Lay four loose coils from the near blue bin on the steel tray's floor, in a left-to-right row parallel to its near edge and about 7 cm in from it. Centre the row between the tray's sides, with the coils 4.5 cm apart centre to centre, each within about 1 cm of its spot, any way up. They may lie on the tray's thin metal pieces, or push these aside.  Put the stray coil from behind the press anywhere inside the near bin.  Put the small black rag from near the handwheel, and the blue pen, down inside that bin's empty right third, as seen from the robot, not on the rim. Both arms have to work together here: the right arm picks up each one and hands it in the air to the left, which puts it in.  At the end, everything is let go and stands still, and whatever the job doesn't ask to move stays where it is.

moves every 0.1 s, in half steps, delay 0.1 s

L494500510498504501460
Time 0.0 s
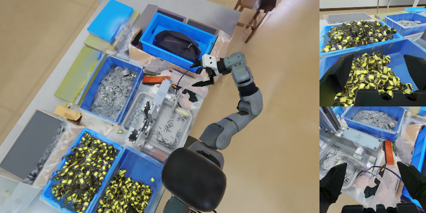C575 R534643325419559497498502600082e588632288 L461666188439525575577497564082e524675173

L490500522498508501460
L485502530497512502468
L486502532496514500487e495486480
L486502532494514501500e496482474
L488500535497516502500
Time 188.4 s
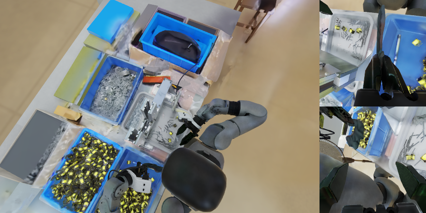C575 R522670259433540437494581558077e593634281 L486671228552581526484540410002e475628174

R512484521504504500500 L480508482494502501499
R514480524505506501500 L476510479494502501499
R514478524505508501500 L476510479493502500499
R515480529505508501500 L476514484493500500499
R515482529506508499500 L478518487493502500499
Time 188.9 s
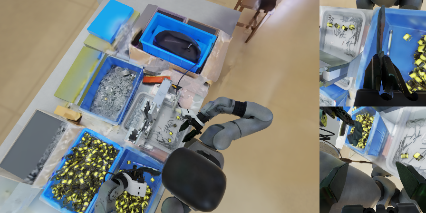C575 R525667263431543441496578562077e595631277 L481673225552583521481535408002e474628175

R515484533506508499500 L479522489494502501499
R516486535508510498500 L479522489494502501499
R516486535506510499500 L478522487494502501499
R512492528506508499500e503478489 L483516491
R513494530507508496500e501478490 L484520493494500501499
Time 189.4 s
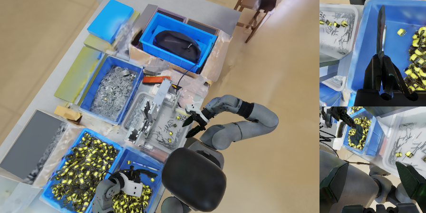C575 R528664267430545445498576565077e596628274 L478677223552584517480532407002e472630177

R512492532508508498500 L486526497491500501499
R514488536508510498500 L485532498491502501499
R517490536507510496500 L483532499491502501499
R516490535507510496500 L482530497492502502499
R516490535510510497500 L482528497492500502499
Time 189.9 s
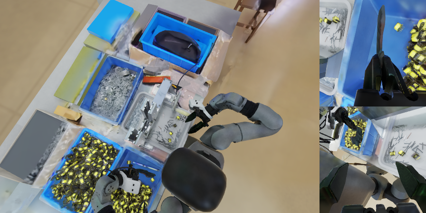C575 R531661273429549450502573569077e596625271 L475684223553584511477526406002e470633181

R514494527508510498500 L486520497494500501499
R512494523505508497500 L490518499e492496519
R511494522503508498500 L490518499494500501499e492494519
R512492523505508497500 L492520498494500501499
R512492523505508497500 L495522499493500500499
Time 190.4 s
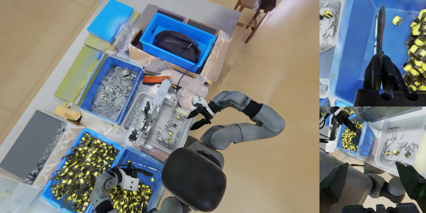C575 R533660276427551454505570571077e597623270 L474688223552585507476522406002e468635185

R511494522505508497500 L493518500
R510494520503508498500 L492516502
R509496518503508498500 L493512500497498502499
R509496518503508498500 L492510502
R509496518503508498500 L494510501497500502499
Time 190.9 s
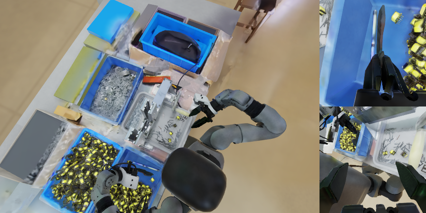C575 R534659278427553457507569572077e597622269 L473692223552585504475520405002e468637188

R510496517503506498500 L494510501
R509496515503506498500 L494510501
R508496516502508496500 L492510502498500501499
R508494516502508496500 L492508502e497496514
R509494518503508498500 L492508502497498502499e497496514
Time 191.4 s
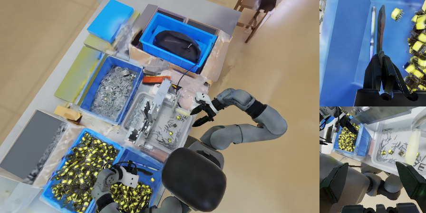C575 R536658279427554459509568573077e597622268 L473694223552585503474519405002e467638189

R508494516503506501500 L493510497
R508494516502506499500 L495512499
R508496516503506498500 L493510500497500502499
R508494516503508498500 L494510501
R506496515502506499500 L495506499
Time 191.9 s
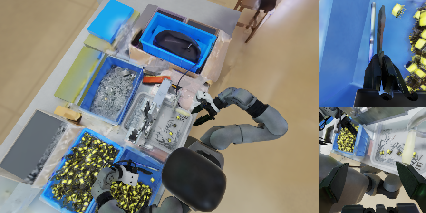C575 R536657280426555460510567574077e597621268 L472696224552585501474517405002e467639191

R505498513502506499500 L495502499
R504500511 L496500500
R504500511 L496500500
R503500510
R503500510 L496498500
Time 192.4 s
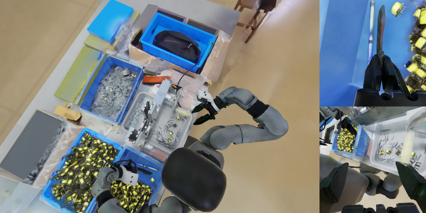C575 R537657281426555461511566574077e597621268 L472697223552586500474516405002e467639192

R502498508
R501500506
hold
hold
hold
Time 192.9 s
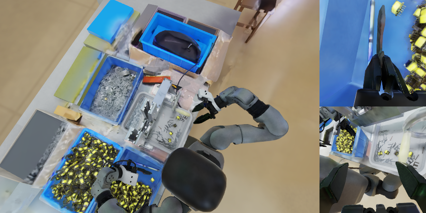C575 R537657282426555462512566574077e597621267 L471697224551586501474516405002e467639192

hold
L500500500500500500539
L500500500500500500539
L500500500500500500527
L500500500500500500508
hold
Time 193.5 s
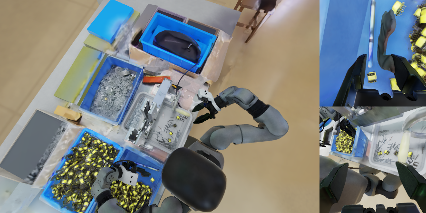C575 R537657282426555463512566574077e597621267 L471697224551586501474516405040e467639192

hold
hold
L496490500
L490478499501498502500
L487470498502498503500
L489470497502498503500
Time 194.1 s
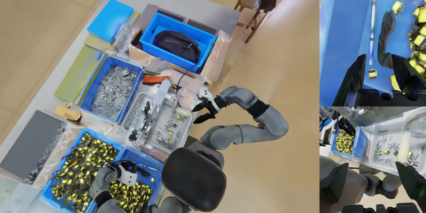C575 R537657282426555463512566574077e597621267 L469694224550587502476517404040e467637191

L493474500502498503500
L497474499504498502500
L502472499505500501500
L505468501506502499500
L507468503506502499500
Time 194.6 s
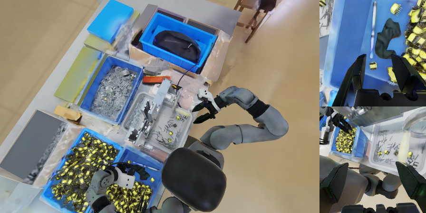C575 R537657282426555463512566574077e597621267 L468688224548588505476519405040e467633189

L507472503506500499500
L507472500507500500500e505472492
L510470501507500500500e507470491
L512470497506500499500
L515474498507500496500
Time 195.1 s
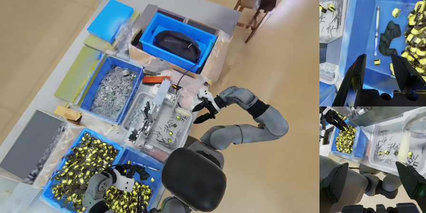C575 R537657282426556463512566574077e597621267 L469680224546588510475524406040e469627186

L513470502508500498500
L510470501507502500500
L510474501506500499500
L507486500
L505496501
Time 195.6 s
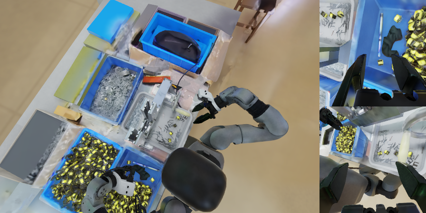C575 R537657282426556463512566574077e597621267 L470674224547587515475529408040e470625183

hold
hold
hold
hold
hold
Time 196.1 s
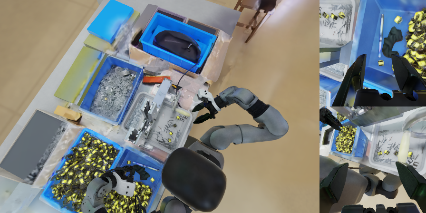C575 R537657282426556463512566574077e597621267 L470674224547587515475529408040e470624183

hold
hold
hold
hold
hold
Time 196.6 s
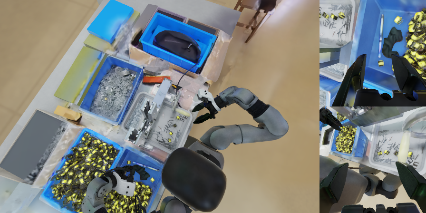C575 R537657282426556463512566574077e597621267 L471674224547587515475529408040e470624183

hold
hold
hold
hold
hold
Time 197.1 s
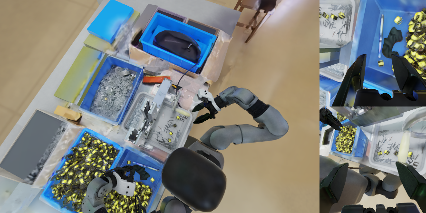C575 R537657282426556463512566574077e597621267 L471674224547587514475529407040e470624183

done
